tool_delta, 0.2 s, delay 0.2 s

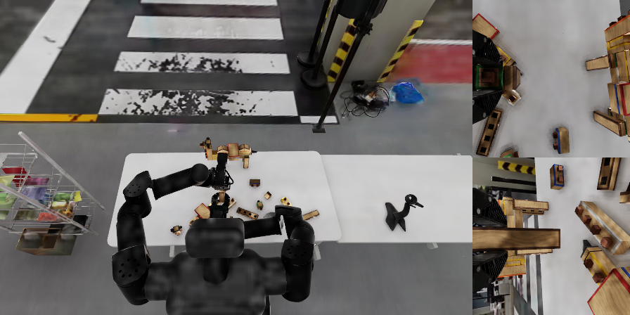R -56 1226 532, 6 50 87, -100 -2 8, 31. L -53 1199 569, 2 97 26, 100 0 -9, 31. Camera 1429, 1 85 53, 100 -2 0

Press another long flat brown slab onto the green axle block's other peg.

R496497505501499500486 L497503499499499501485
